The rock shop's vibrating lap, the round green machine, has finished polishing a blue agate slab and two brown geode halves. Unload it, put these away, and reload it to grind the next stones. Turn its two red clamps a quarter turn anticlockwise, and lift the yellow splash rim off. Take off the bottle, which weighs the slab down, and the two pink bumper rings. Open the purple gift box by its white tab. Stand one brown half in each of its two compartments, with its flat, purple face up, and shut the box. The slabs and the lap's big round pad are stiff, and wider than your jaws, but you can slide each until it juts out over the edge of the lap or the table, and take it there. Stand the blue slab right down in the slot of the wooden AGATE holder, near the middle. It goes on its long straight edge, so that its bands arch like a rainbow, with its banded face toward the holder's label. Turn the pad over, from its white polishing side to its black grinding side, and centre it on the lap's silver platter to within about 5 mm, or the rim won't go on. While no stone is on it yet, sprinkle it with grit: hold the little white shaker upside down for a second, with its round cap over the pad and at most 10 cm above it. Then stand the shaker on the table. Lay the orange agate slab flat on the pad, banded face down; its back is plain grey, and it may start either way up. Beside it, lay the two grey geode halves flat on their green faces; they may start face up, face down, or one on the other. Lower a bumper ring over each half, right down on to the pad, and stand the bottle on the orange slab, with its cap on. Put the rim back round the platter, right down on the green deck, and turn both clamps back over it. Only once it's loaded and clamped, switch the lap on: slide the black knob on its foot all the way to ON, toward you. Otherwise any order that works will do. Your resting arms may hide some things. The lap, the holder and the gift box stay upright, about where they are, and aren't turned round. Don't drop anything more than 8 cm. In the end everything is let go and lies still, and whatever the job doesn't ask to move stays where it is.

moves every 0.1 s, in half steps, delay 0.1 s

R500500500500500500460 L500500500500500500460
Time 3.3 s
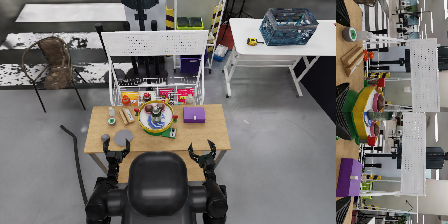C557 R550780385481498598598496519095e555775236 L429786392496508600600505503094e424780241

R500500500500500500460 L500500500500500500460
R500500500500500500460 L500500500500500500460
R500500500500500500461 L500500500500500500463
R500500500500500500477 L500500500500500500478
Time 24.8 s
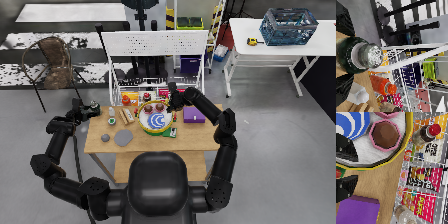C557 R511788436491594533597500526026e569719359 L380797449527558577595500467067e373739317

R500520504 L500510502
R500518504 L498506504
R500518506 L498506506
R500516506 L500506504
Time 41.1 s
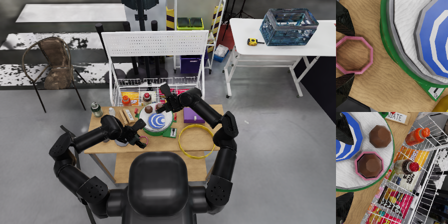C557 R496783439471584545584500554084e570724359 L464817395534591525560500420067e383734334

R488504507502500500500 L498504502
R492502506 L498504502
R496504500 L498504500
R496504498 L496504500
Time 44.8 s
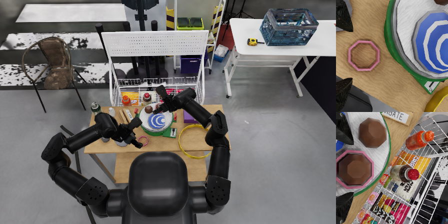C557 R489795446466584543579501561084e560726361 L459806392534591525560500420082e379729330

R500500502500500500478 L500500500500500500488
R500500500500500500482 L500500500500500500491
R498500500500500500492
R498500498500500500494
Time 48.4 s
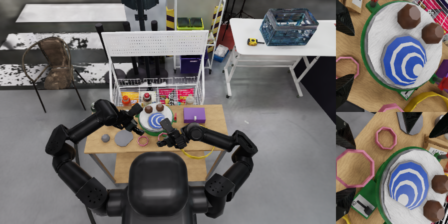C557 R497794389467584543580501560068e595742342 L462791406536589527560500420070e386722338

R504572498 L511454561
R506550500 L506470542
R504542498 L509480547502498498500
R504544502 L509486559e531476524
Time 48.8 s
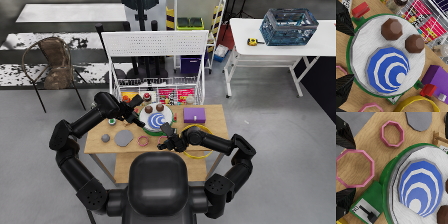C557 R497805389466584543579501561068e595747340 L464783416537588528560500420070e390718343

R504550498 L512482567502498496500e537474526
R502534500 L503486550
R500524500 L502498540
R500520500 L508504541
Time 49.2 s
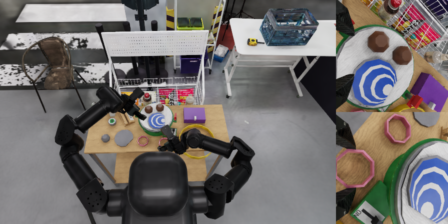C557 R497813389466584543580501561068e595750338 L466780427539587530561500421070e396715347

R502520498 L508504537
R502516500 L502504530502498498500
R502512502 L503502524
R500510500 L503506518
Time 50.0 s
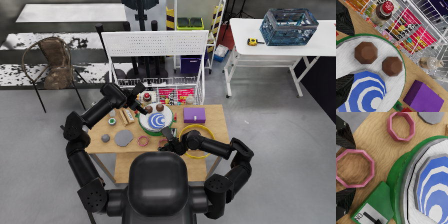C557 R497817389467584543580501561068e595751337 L468782437539587530561500421070e403714351

R500508500 L501500512
R500504500 L502500506
hold
hold
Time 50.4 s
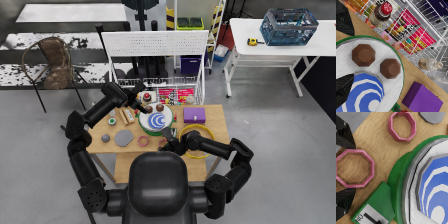C557 R497818389466584543580501561068e595752337 L468782438539587530561500421070e405714352

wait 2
R502502500500500498515
R502502500500500498515
R511478489500500500512
R517454479500500500506
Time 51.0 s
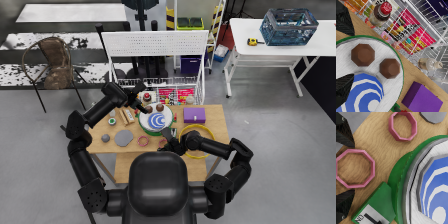C557 R498818388467584543580501560079e596751337 L468782439539587531561500421070e405714352

R535442490508506502500
R548446503516512503500
R542464502512510503500
R539480512514512505500
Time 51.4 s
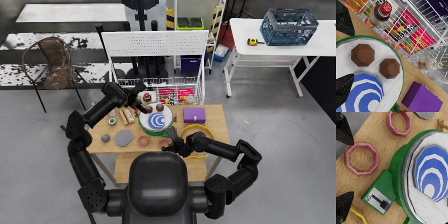C557 R505808388469581549583498555082e603747332 L468782439539587531561500421070e405714352

R552486531518518507500
R541494518512514505500
R541492522514514505500
R550490531520518507500
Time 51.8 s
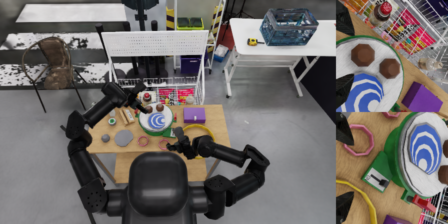C557 R514805394472574561589496545082e609746324 L468782439539587531561500421070e405714352

R543496520514514505500
R539496516512512505500
R550488531518518505500
R543496522512516505500e512506469
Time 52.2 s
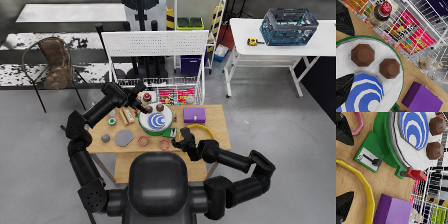C557 R524803400477564573594495534082e614745317 L468782439539587531561500421070e405714352

R541498520512514505500e510508471 L504514502
R554492533518518507500 L508526506
R547498525514516505500 L508528502
R545500523512516503500 L508530504
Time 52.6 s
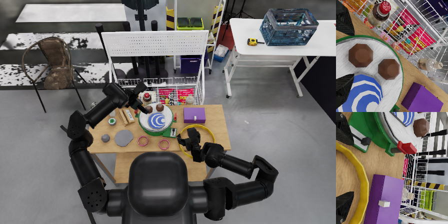C557 R534801406484554582598496522082e616745312 L469784440539587531561501421070e406716352

R549496527514518503500 L510530507
R549498525514516503500 L510532505500498498500
R527502512506508502500 L504518502
R524504509504508502500 L504514500
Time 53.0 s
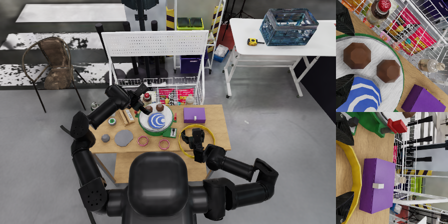C557 R542800412491546588599497511082e617746309 L471789441539586532562501421070e408718353

R525496515508508502500 L506512502
R525500513508508500500 L506516502
R520500509506506500500 L504514500
R514502507504506502500 L502514500
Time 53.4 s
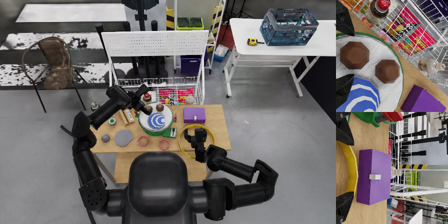C557 R546800414495541591600498506082e617747308 L472791442540586532562501421070e409719354

R514500509504504502500 L504512500
R514500507502504500500 L504512500
R514500507504506500500 L502512500
R514498509504504500500 L502512498
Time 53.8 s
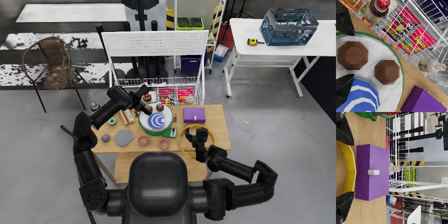C557 R549799416498539592600499503082e616747308 L473792443540586532562501421070e409720354

R506502504 L502508498
L502506498
L500504498
L500504496
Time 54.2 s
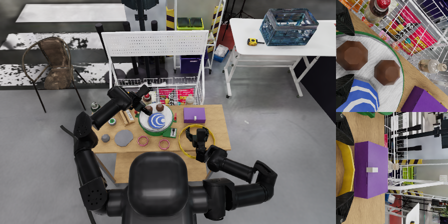C557 R550799417499538593600500502082e616748308 L473793443540586532562501421070e410721354

L500504496
L500504498
L500504498
hold
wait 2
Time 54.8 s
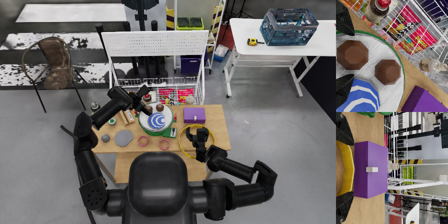C557 R550799417499538593600500502082e616748308 L473794442540586532562500421070e410721354

hold
R500498500500502500460 L500500500500500500474
R500500500500502500460 L500500500500500500474
R496500500500500502460 L500500500500500500479
R496500498500498502460 L500500500500500500492
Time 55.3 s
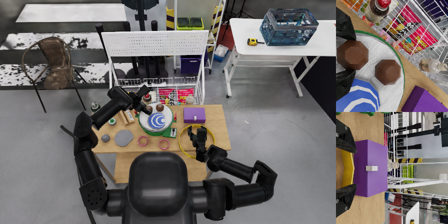C557 R550799417500538593600499501052e616748308 L473794442540586532562500421052e410721354

R498500498500500500460 L500500500500500500493
R502500498500500500466 L500500500500500500493
R498500500500500500480
R500500500500500500495
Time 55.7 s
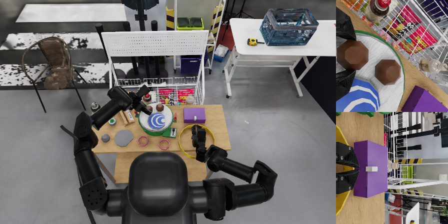C557 R550799417499538593600500501003e616748308 L473794442540586532562500421052e410721354

hold
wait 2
R500506506
R499510514
R503514518 L500470498
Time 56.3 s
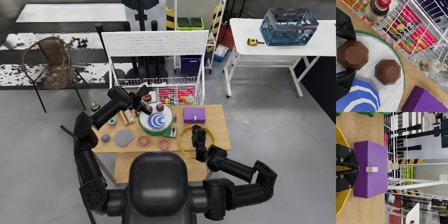C557 R550800417499538593600500501000e616748308 L473794442540586532562500421052e410720354

R503514518 L500440498498500500490
R503510512 L504444502
R503510512 L510452495493496486490
R503514516 L513452479482490473490
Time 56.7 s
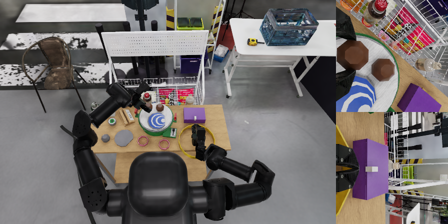C557 R550802420499538593600500501000e615750310 L474786441542586530562497421052e410717354

R503516520 L509452484482486469490
R503516520 L511464485484488469490
R503516520 L513478479482488469490
R503516520 L513478479480488469490
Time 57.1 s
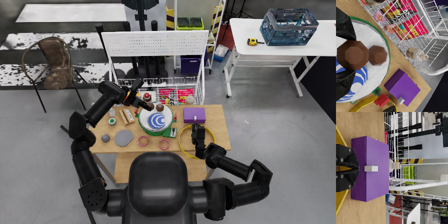C557 R550805424499537593600500501000e613752311 L477778437558578522564473429052e407717353

R503514524 L511476481480488469490
R502512528 L511476481480488469490
R503498524 L511478481482488469490
R503484516 L513478481482488469490e483538489
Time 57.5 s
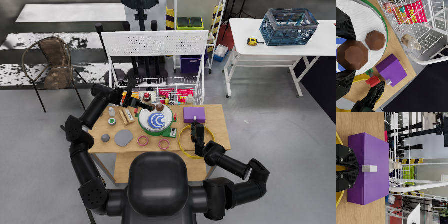C557 R550807428499538593600500501000e611754313 L480773432573566517561448440052e404722351

R501468516 L511478479480488469490
R501458514 L515474477480488467490
R500440530 L511476481482488469490
R500436542 L513478479482490469490
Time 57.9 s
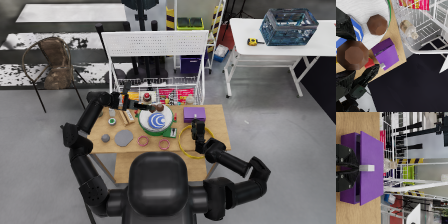C557 R550802431499539592600500501000e611753315 L483768427585550515551427454052e400729348

R499428548e493494522 L515476479482490469490
R499432548e491498522 L513478479482488469490
R502458530 L507488486489494481490
R504466538 L507490484489494483490
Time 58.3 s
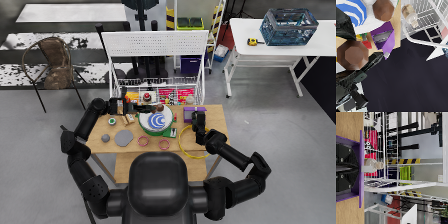C557 R550790439499538593600500501000e610751319 L486765423593533517537413468052e396737344

R501466552 L515472481486490473490
R504466540 L507490484489494483490
R505476544 L509488484489496481490
R503486560 L515472481486492471490
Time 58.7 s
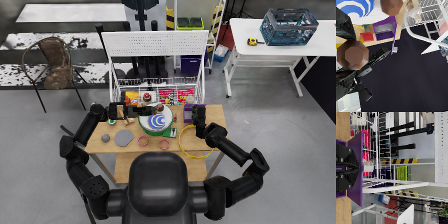C557 R550785447499538593600500502000e607750324 L488761420596521519525406478052e393743339

R502484564 L513484475482490471490
R505490554 L516478473482490469490
R506496536 L515478477484492473490
R505498524 L513484479485494477490
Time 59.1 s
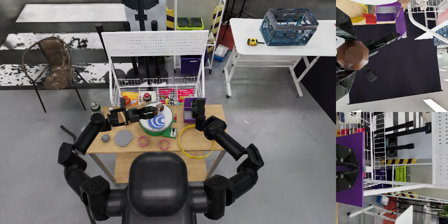C557 R550782458499537593600500502000e603751330 L491757417597502525505400492052e389750333

R504494502 L507486486493496486490
R503490486 L502492492496498494490e501516488
R501488480 L502488498e502512494
R497492482 L504492496500500496490
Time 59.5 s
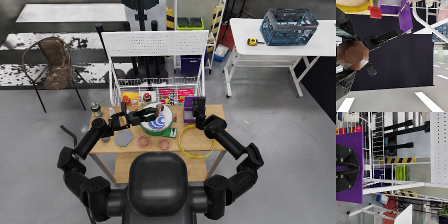C557 R551781458499537593600500501000e603750330 L492756414596496528497400497052e388754329

R499494484e505506490 L502492496
R501494486e505506490 L502494498500500496490
R501494486 L502492498
R501494486 L502494498498500498490
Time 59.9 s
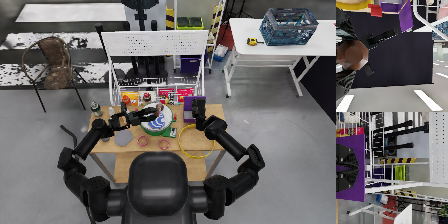C557 R550780455499537593600500501000e604751328 L492755414596494529495400498052e388755328

R499496490 L502492498
R498498496 L500496500
hold
hold
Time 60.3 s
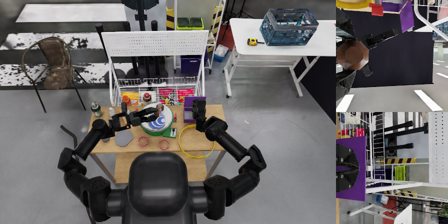C557 R550779453499537593600500501000e605750327 L493755414596494529494400498052e388755328

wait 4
R485494485506488506540
R468486472513476511540
R462488464515472511540
R456490461515470511540
R458490462515470511535
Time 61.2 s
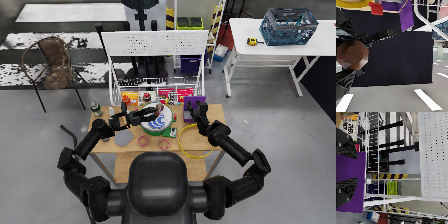C557 R543775448480528594598506519043e610749321 L492755414596494529494400498052e388755328

R458490462513468511524
R458490462513468511512
R460490464515470511500
R462494464515470513500
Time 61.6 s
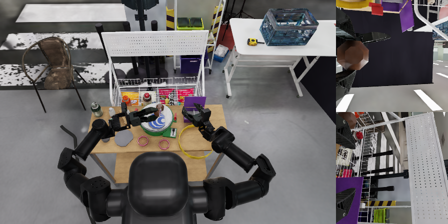C557 R533771440456514589590511543072e613749315 L492755414596494529494400498052e388755328

R468496464513472511500
R468494466513472511500
R466490466515472511500e488528493
R464494468515472511500e482534497
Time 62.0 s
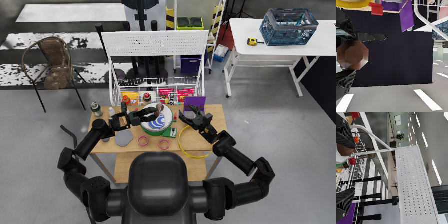C557 R524768432436499577576512564072e613751313 L492755414596494529494400498052e388755328

R466492468515472513500
R466490470515472511500
R464490468515470511500
R464488468515470511500
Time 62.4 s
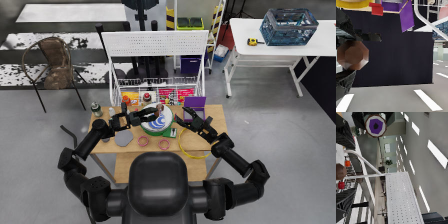C557 R516765423421484559559509581072e609758314 L492755414596494529494400498052e388755328

R466490470515472511500
R467490474513474511500
R471492480512478509500
R479492485510484507500
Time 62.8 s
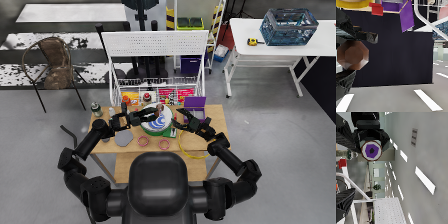C557 R508762416412472539539504592072e602763317 L492755414596494529494400498052e388755328

R488498493506492504500
R490500493504492504500
R489498489506490504500
R488496491506492502500
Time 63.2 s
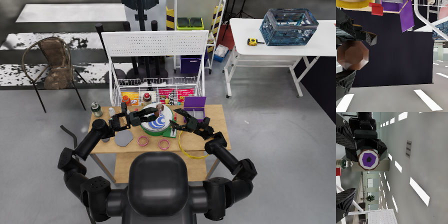C557 R505760413410467530531500595072e598766320 L492755414596494529494400498051e388755328

R490498493504492502500
R490498493504492502500
R488498495504494502500
R490498493504492504500
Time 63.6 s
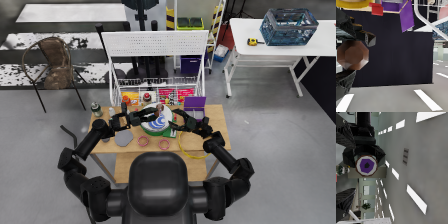C557 R502759411409465523525498597072e596767322 L492755414596494529494400498051e388755328

R494500496502494502500
hold
hold
hold
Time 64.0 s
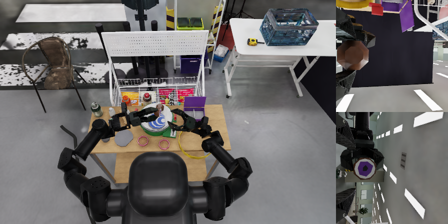C557 R501759410409463520522497597072e594768323 L492755414596494529494400498051e388755328

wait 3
R482496503
R466490506502502500500
R459482508
R464482504
R470482502
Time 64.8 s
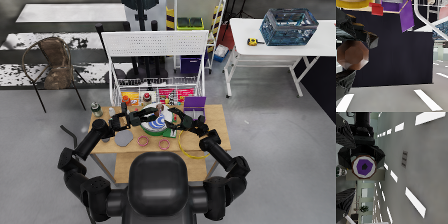C557 R496758412409464521524496597072e592768325 L492755414596494529494400498051e388755328

R480490499
R484490499
R482490501
R482488499
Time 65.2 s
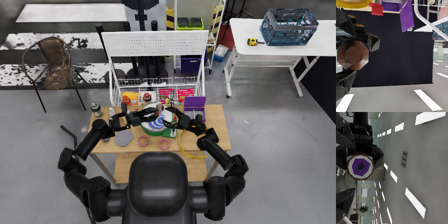C557 R492756413409464521524496597072e590769326 L492755414596494529494400498051e388755328

R484490499
R484490499
R482490501
R486492499
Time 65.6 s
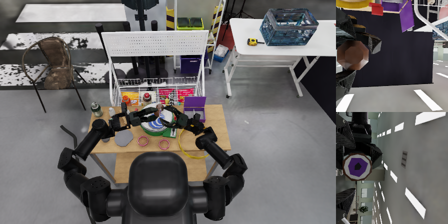C557 R489755414409464521524496597072e589769328 L492755414596494529494400498051e388755328

R492494498
R496496498
R496496498
R496496498
R496496498
R498496498
hold
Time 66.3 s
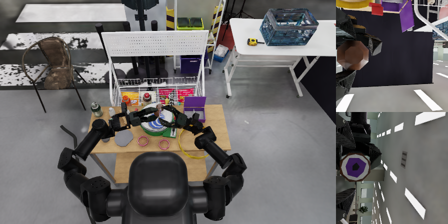C557 R488754414409463521524496597072e588769328 L492755414596494529494400498051e388755328

hold
hold
R500500500500500500472
R500500500500500500472
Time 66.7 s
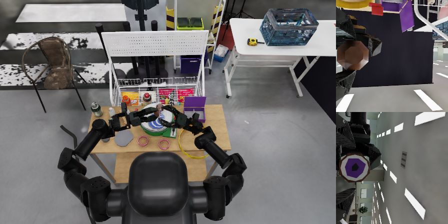C557 R488754414409463520523496597070e588769328 L492755414596494529494400498051e388755328

R500500500500500500478
R500500500500500500491
R500500500500500500493
R500500500500500500493
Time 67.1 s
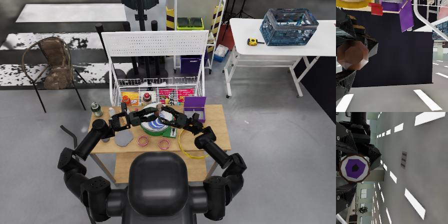C557 R488754413409463520523496597052e588769328 L492755414596494529494400498051e388755328

R500500500500500500493
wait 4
L500500498500500500519
L500500498500500500519
R528512500498500498490 L472504494502498502515
R554524499496500494490 L442508491502498506506
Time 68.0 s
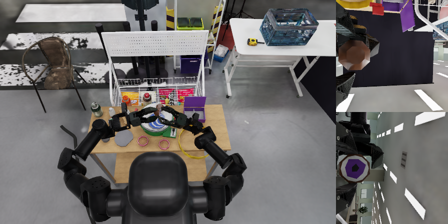C557 R489755413409463520523496597052e589768328 L492755413596494528494400498066e388754328

R559534519491506479504 L456516505505498522500
R544532537486510471500 L485520519506498534500
R536522542486508469490 L501516526508498537500
R530522542486508469490 L502518528510498537500
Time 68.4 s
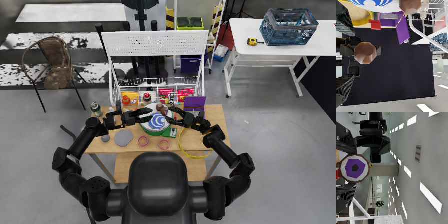C557 R499762419406480527527501596052e597762326 L485759414595511529513401495069e384750327

R531520546486510467504 L509516527510498537500
R532522544484508467500 L509514527508498537500
R532520544484508467490 L509514527508498537500
R532520544486508469490 L508514529510498537500
